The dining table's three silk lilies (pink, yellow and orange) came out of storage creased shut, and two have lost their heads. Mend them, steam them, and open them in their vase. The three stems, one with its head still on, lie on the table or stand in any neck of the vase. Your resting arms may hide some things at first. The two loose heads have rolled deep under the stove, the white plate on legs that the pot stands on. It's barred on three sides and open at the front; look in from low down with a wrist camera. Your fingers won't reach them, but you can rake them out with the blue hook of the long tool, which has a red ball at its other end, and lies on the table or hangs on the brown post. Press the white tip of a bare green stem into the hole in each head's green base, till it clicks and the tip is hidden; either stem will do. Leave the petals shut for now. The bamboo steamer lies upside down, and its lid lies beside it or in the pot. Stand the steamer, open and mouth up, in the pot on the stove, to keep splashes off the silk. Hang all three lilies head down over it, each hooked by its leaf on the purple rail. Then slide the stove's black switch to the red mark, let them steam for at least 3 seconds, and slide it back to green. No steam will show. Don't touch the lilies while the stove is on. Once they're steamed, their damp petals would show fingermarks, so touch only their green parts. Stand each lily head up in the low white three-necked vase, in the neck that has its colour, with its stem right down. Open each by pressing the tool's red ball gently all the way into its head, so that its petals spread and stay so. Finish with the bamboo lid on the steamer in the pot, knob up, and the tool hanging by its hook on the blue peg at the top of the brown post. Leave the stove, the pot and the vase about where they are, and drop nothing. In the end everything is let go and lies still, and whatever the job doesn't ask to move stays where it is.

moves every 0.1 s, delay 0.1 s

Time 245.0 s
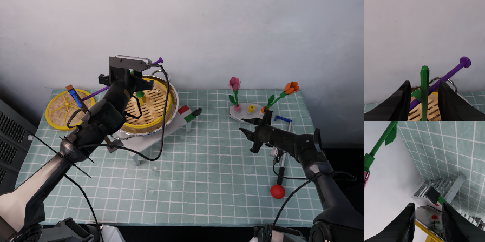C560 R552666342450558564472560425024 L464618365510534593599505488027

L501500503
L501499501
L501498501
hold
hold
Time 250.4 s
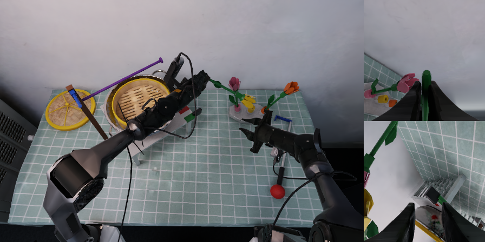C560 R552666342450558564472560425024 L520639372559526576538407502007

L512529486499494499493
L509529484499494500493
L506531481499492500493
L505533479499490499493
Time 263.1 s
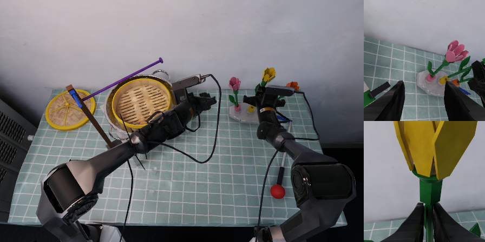C560 R575664382514527595599500486007 L517648358545552573583446488039

R500505501497500499493
R500503500
R500502500
hold
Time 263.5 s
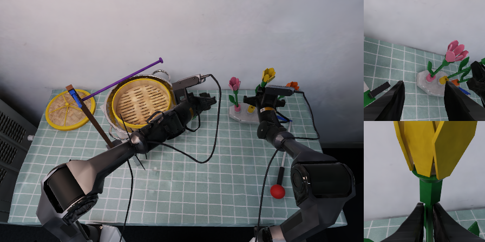C560 R575665382514528595599499486007 L517648358545552573583446488039

R499502500
hold
hold
hold
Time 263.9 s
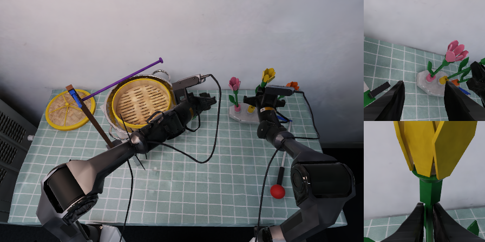C560 R576665382514529594599498485007 L517648358545552573583446488039

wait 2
R498500500
R497500499
R497500499
hold
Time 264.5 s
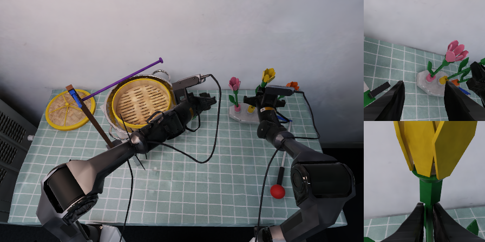C560 R576665382515530594599498485007 L517648358545552573583446488039

R499501500
R499503500499499500493
R499504501
R499505501
R498507502
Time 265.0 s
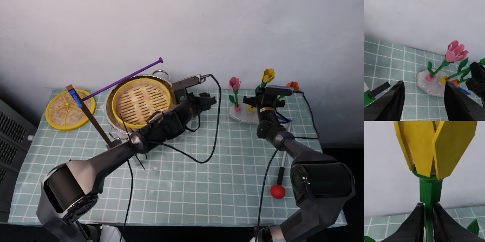C560 R575666382514530594599498485007 L517648358545552573583446488039

R498507502499499501493
R498508502498499500493
R499509502
R500507502
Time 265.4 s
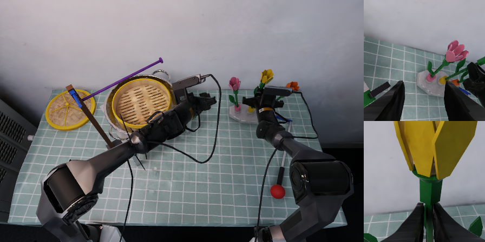C560 R575668382514531594599498486007 L517648358545552573583446488039

R500506502
R500505502
hold
hold
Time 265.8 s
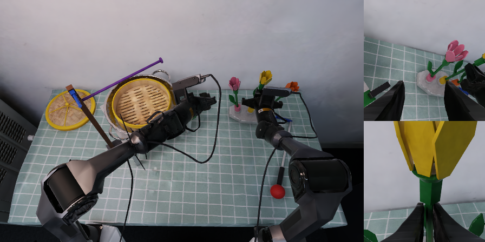C560 R575670383514533593599498486007 L517648358545552573583446488039

hold
hold
hold
hold
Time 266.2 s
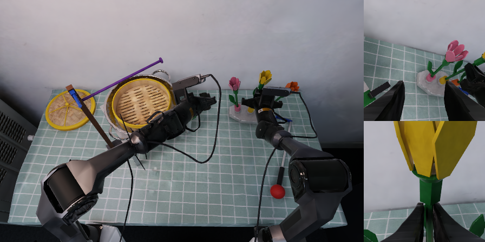C560 R574670383513533594599497487007 L517648358545552573583446488039

hold
R500512498497501501507
R499522496495500500500
R499523495494500500500
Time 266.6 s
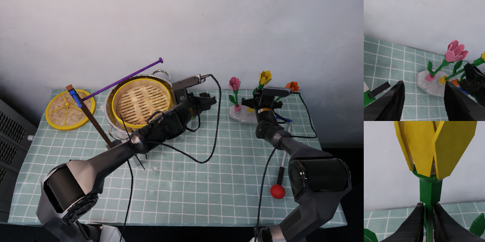C560 R575671383513534593599497487007 L517648358545552573583446488039

R499522495496500500500
R498523495498500500500
R498526495
R498528495498500499500
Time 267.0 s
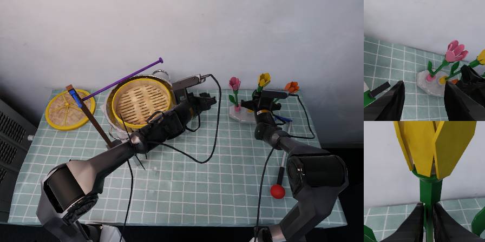C560 R575674383514533593599498486007 L517648358545552573583446488039

R498529494496500499507
R498521495498500499500
R499514496500500500500
R499514496
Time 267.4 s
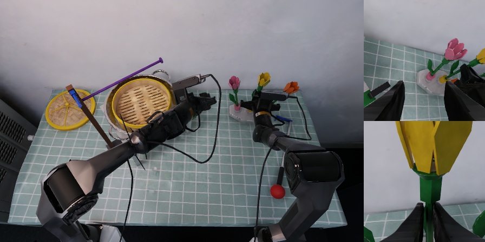C560 R575674384515527595599498485008 L517648358545552573583446488039

R499515495497500500500
R499515495496500500500
R499515495496500500500
R499515495496500500500
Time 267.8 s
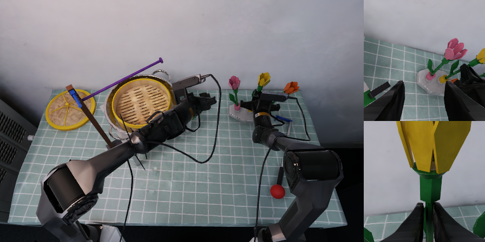C560 R575674384515526596599498485007 L517648358545552573583446488039

R499515495495500500500
R499515495495500500500
R499514495496500500500
R499513496496500500500
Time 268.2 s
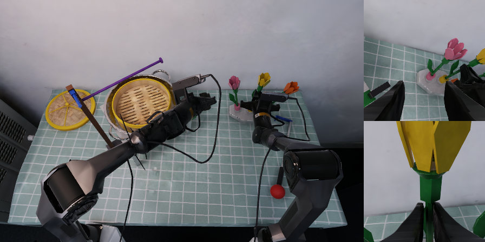C560 R575674384515525596599498485007 L517648358545552573583446488039

R499512496496500500500
R500502499
hold
hold
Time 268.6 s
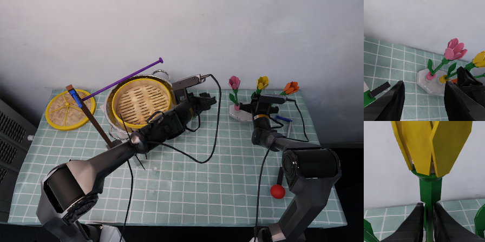C560 R575677383515528595599498485008 L517648358545552573583446488039

R500500499499500500518
R500500499499500500518
R500496501501500500510
R500487504504500499500
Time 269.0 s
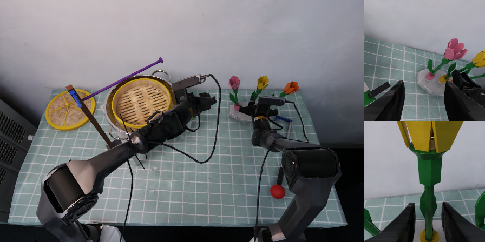C560 R575681381515534593599498485024 L517648358545552573583446488039

R500486505505500499500
R500487505505500499500
R501487504505500500500
R500490503504500500500
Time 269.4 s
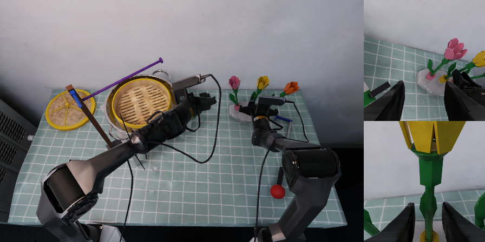C560 R575680382515532593599498485025 L517648358545552573583446488039

R498489488
R495488473
R496492474
R507505477493501503510 L503489497501502496500
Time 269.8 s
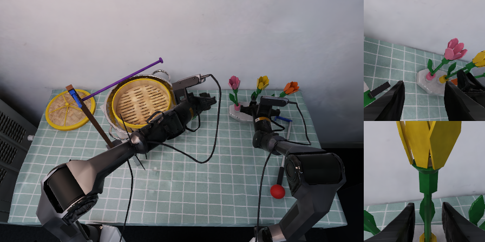C560 R574675377515528595599498485025 L517648358545552573583446488039

R519514480487502505510 L505477494502504492500
R530522479481503506505 L508468491502506488500
R536528479478504507500 L510463490503507486500
R527525483482504505500 L508473493502505490500
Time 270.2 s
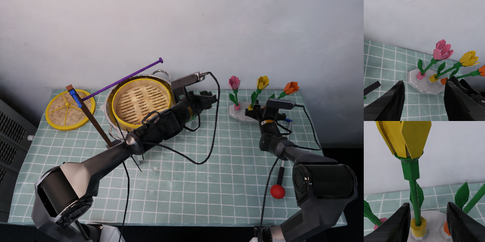C560 R580677372515539591599500484034 L518641356551547572578440484039

R527522483483505505500 L504485498502502494500
R530519481483506504500 L501494501501501497500
R529516482485505503500 L501496502
R530515478485506503500 L501496502
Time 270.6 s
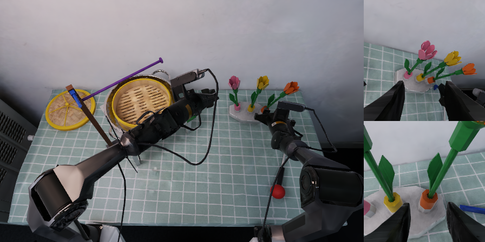C560 R589683367517556581598502478034 L520637354556544571574436481039

R532515475484507504500 L500497502
R529514476485507504500 L500497502
R529513472484508504500 L500497501
R527512471484508504500 L500498501
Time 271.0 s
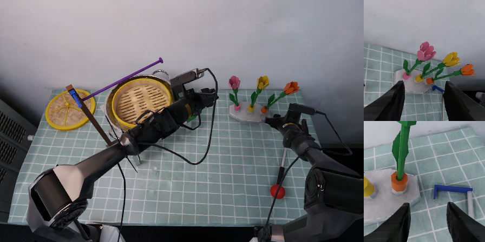C560 R598687360521568571596501471034 L520636355556543571573435481039

R525511471485508504500
R517509479490506503500
R514507480491505503500
R512506481492504503500
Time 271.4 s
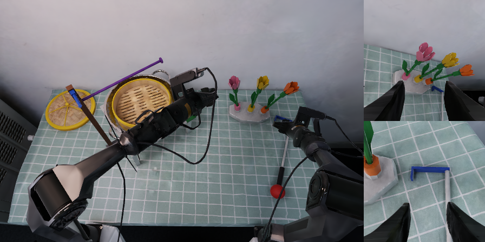C560 R605689353523576560593501464034 L520636355557542571573434481039

R512505481492504502500
R510505483493504502500
R509505485493503502500
R508504487494503502500
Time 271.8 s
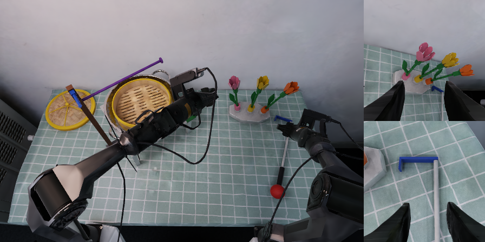C560 R608690349523580555592500461034 L520636355557542571573434481039

R507504487495503502500
R507504487495503502500
R507504487495503502500
R505503489495502502500
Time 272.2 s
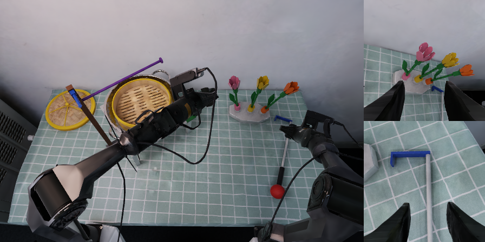C560 R610690346523583551591500459034 L520636355557542571573434481039

R503503492496501502500
R502502494497501501500
R501503495
R501503495
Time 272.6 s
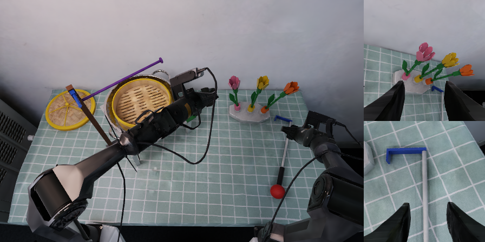C560 R611690345523584550591499459034 L520636355557542571573434481039

R501503495
R501502495
R501501497
R501501498
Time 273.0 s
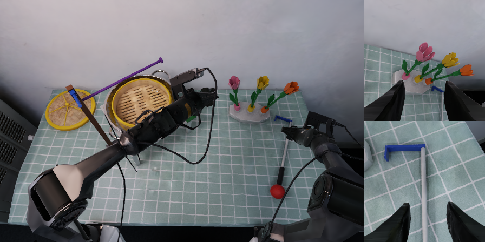C560 R611691344523585548591499458034 L520636355557542571573434481039

hold
hold
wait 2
R499509503493499504500
R498518506486499507500
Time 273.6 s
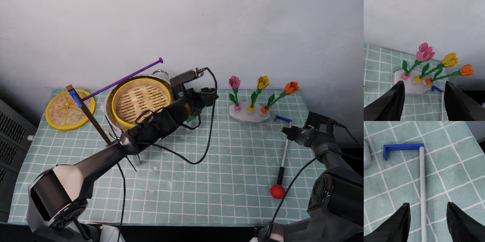C560 R611691344523585547591499458034 L520636355557542571573434481039

R497526507480499510500
R495530504478499510500
R493531503481499509500
R493529502486499507500
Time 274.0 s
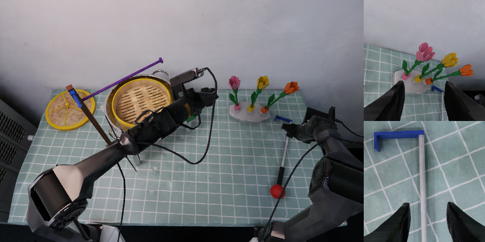C560 R612697346514594530591500458034 L520636355557542571573434481039

R495525501489499505500
R495517501493499503500
R496514502496499502500
R496513502
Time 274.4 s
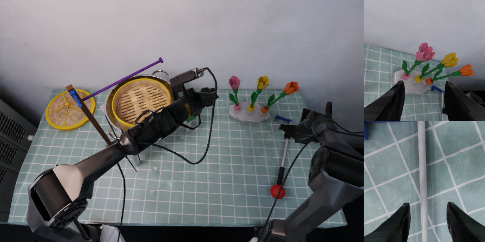C560 R612704346509597520591500458034 L520636355557542571573434481039

R496514503
R497513504
R497513505
R498512505
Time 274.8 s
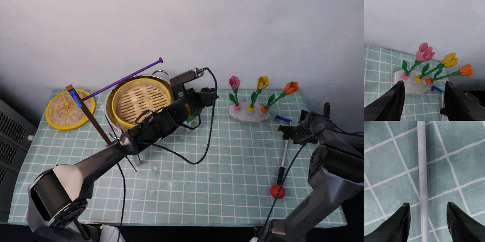C560 R611707346508598518591500458034 L520636355557542571573434481039

R497511505
R497508504
R497506503
R496505503
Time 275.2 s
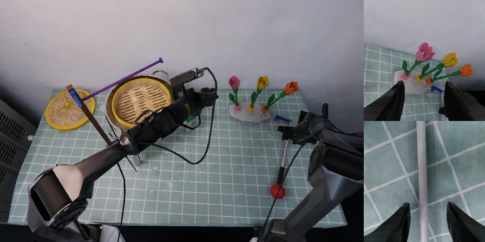C560 R612709347509598519591500458034 L520636355557542571573434481039

R496505503
R496505503
R497504502
R498503501
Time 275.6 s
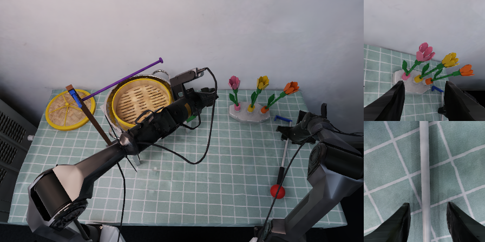C560 R611709347509598519591500459034 L520636355557542571573434481039

hold
hold
hold
hold
R500501499500500500465
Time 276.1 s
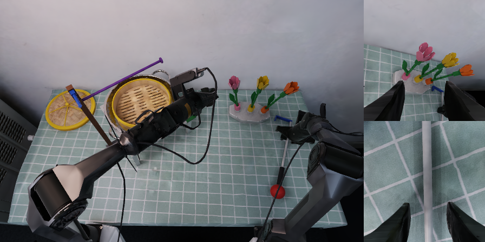C560 R611710348509598519591500459034 L520636355557542571573434481039

R500501499500500500465
R500500499500500500480
R500500499500500500492
R500500500500500500492
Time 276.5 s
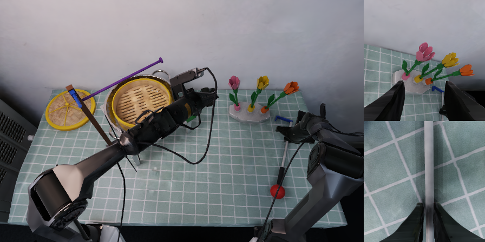C560 R611710348509598519591500459008 L520636355557542571573434481039

R500500500500500500492
R500485501
R501471501501500500492
R506454511505499498492
R512440522509498497492
R516434530513497496492
R520432532515497495492
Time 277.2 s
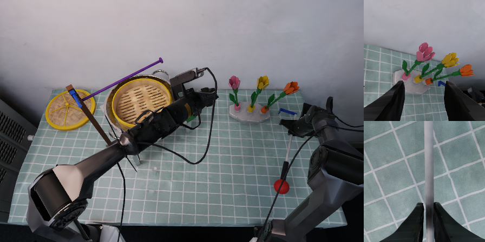C560 R613698352511596525592500461008 L520636355557542571573434481039

R520432529515497494492
R519431527515496494492
R516428525516496493492
R513426524517495493492
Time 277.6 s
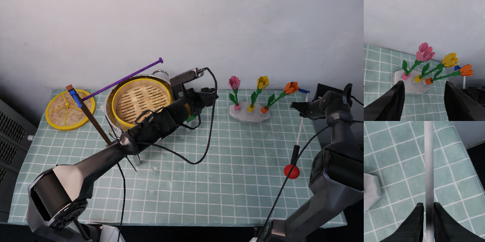C560 R619678364515590541593501464008 L520636355557542571573434481039

R507425524518495492492
R503424524519495492492
R497423523519495492492
R493422523520495492492
